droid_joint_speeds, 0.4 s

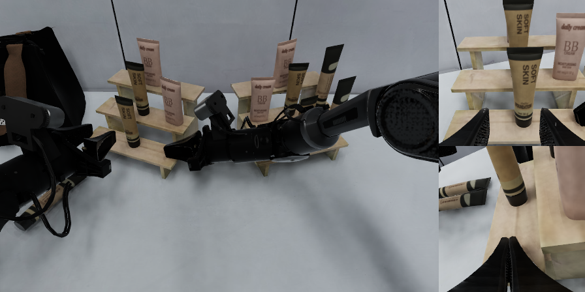R joints 24 145 -89 -75 -53 56, 435 68 54, 17 94 -29, 91 -26 -31, 0. L joints -13 114 -30 8 -66 1, 407 179 116, 91 -35 -23, -37 -93 -2, 40. Camera 29 -13 439, 74 -2 -68, -1 -100 1

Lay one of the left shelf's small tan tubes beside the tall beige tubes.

[0.00, 0.00, 0.00, 0.00, 0.00, 0.00, 1.00, -0.02, 0.00, 0.01, -0.03, 0.00, 0.00, 0.59]
